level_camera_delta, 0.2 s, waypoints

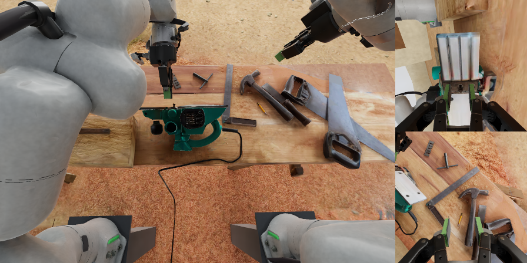R 266 421 449, -33 90 29, 67 0 74, 45. L -93 582 397, 4 51 -86, 6 86 51, 34. Camera 694, 2 91 40, 100 -2 0

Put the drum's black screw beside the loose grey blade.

R500500500500500500499 L496503497499500501499
